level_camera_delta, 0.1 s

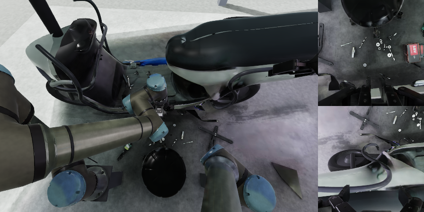R 423 338 293, 1 88 47, -100 -1 3, 88. L 22 704 314, 13 99 2, -98 12 14, 18. Camera 1131, -1 89 45, 100 1 0

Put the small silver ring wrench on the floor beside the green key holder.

L497489502500500500501
